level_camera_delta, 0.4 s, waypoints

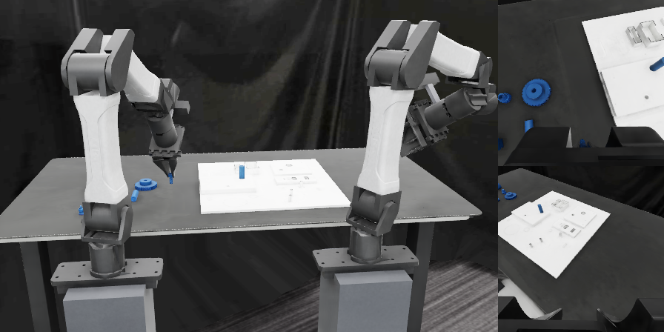R 387 339 1126, -53 58 62, 76 -1 65, 48. L -203 416 1189, 7 79 61, 99 1 -12, 10. Camera 496, 0 32 95, 100 0 0

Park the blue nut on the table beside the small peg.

R500500500500500500501 L383499439505464499490
